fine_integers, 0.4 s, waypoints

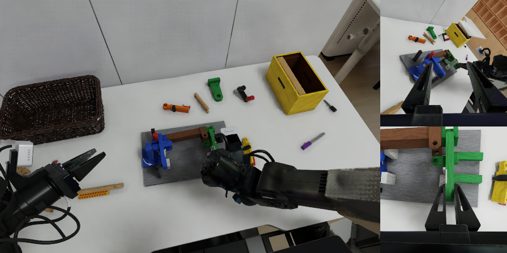R 273 -89 80, 71 6 -70, 1 -100 -8, 12. L 275 194 226, 58 -79 -18, -56 -55 62, 50. Camera 43 44 671, 49 -11 -86, -22 -98 0
27323,-8878,8015,-28285,289,-11876,1167,27532,19417,22554,18705,-2464,10894,4960

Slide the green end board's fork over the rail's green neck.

27775,-8910,7979,-28268,161,-11791,0,27551,19429,22543,18703,-2468,10891,5020
